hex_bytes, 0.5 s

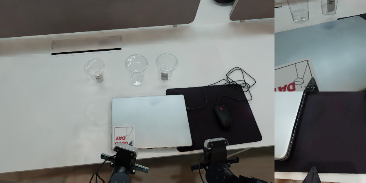R 248 755 149, -15 63 76, 99 5 15, 0. L -34 715 161, 27 31 91, 96 1 -29, 0. Camera 790, -1 88 47, 100 2 0

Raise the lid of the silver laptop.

82564F70584893B6FBFFF6F3A6A76B73B863878FFF
